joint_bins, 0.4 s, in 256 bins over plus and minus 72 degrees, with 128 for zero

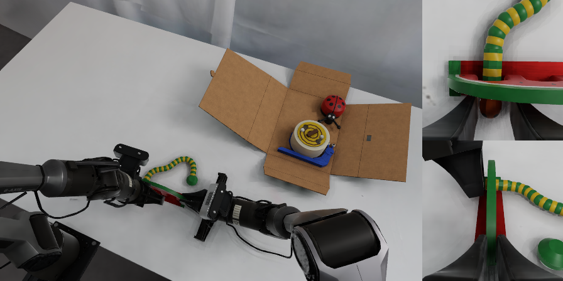R joints 23 131 -51 -60 -61 14, 220 103 21, -6 94 -35, 100 7 1, 8. L joints -25 82 -22 19 24 -54, 189 215 21, 25 1 -97, 8 -100 1, 28. Camera 26 -50 732, 45 20 -87, 41 -91 0

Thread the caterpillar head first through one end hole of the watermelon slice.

128 128 128 128 128 128 0 128 127 129 128 127 129 50
